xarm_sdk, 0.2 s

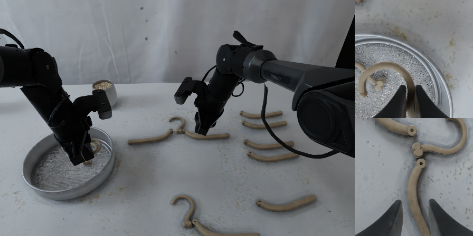R 489 -87 51, 15 23 -96, 95 -31 8, 28. L 366 179 86, 7 -15 -99, -92 -39 0, 7. Camera 2 -16 485, 77 -1 -64, -2 -100 -1
right.set_servo_cartesian([488.7, -87.1, 50.8, 175.5, -15.5, 72.9])
right.set_gripper_position(242)
left.set_servo_cartesian([366.5, 179.1, 86.0, -179.8, -9.6, -66.9])
left.set_gripper_position(63)

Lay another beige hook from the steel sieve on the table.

right.set_servo_cartesian([507.3, -135.4, 68.7, 173.9, -17.0, 76.3])
right.set_gripper_position(216)
left.set_servo_cartesian([376.8, 112.1, 100.3, -180.5, -8.8, -55.8])
left.set_gripper_position(0)
